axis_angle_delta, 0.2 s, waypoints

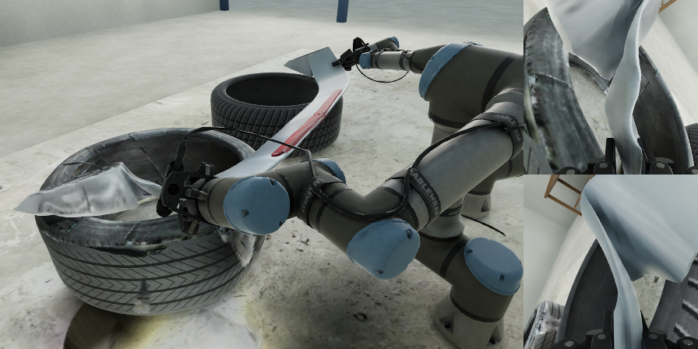R 661 -796 310, 78 56 -29, 9 -56 -83, 18. L 604 533 369, 78 -45 -43, 4 -66 75, 21. Camera 201 1022 788, 37 -78 -51, -90 -43 0

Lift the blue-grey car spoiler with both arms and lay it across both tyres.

right position: -0.1 -0.2 -0.6; rotation: -0.20 -0.90 0.40 0.9; gripper: 0.0
left position: 0.0 0.2 -0.2; rotation: 0.72 -0.59 0.37 1.0; gripper: 0.0
